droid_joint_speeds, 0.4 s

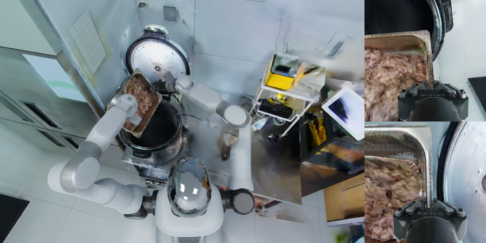R joints -135 -87 92 56 111 -17 -21, 696 233 426, 40 80 -44, 90 -44 2, 13. L joints 71 69 -37 -108 -39 -2 67, 423 364 423, 24 37 -90, -88 48 -4, 13. Camera -149 11 1374, 52 0 -85, -3 -100 -2

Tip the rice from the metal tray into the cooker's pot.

[-0.30, 0.10, 0.26, 0.11, -0.15, 0.37, 0.25, 1.00, 0.05, 0.19, 0.02, -0.12, 0.26, 0.16, -0.15, 1.00]
